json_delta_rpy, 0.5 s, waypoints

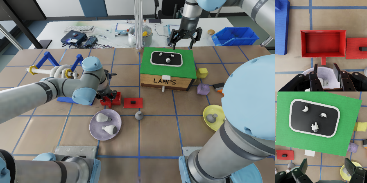R 566 -230 323, -8 -1 -100, 6 -100 1, 88. L 369 199 98, 0 0 -100, 0 -100 0, 40. Camera 1 -5 750, 55 3 -83, 1 -100 -2

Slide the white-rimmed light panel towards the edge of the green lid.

{"right": {"position": {"x": 151.2, "y": 34.0, "z": -90.8}, "rotation": {"roll": 0.6, "pitch": -3.4, "yaw": -8.6}}, "left": {"position": {"x": -1.9, "y": 2.0, "z": -1.0}, "rotation": {"roll": -0.1, "pitch": 0.1, "yaw": 0.0}}}
